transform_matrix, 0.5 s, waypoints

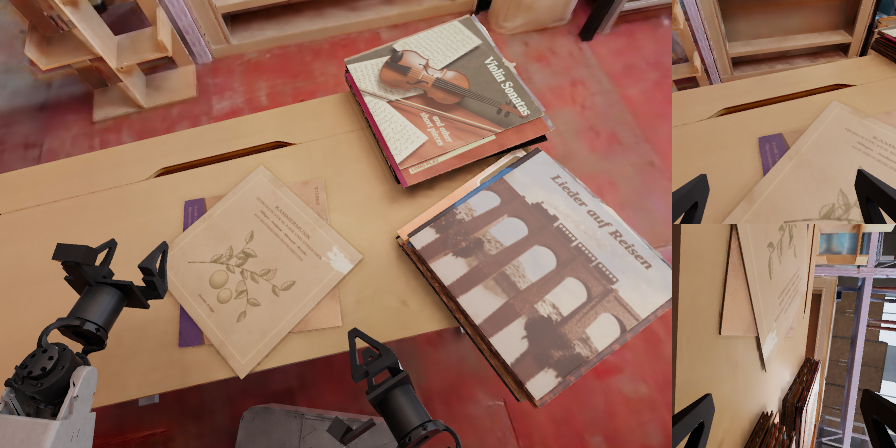R 335 -121 85, 75 58 -31, 24 20 95, 90. L 443 250 173, 93 0 -36, 0 -100 -1, 89. Camera 280 -152 725, 37 14 -92, 11 -99 -10
right matrix: -0.614 0.243 0.751 0.335 0.790 0.195 0.582 -0.121 -0.005 0.950 -0.311 0.085; gripper: 0.090
left matrix: 0.356 0.000 0.934 0.443 -0.011 -1.000 0.004 0.250 0.934 -0.011 -0.356 0.173; gripper: 0.089

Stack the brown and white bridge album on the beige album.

right matrix: -0.582 0.187 0.791 0.256 0.813 0.132 0.567 -0.301 0.002 0.973 -0.229 0.069
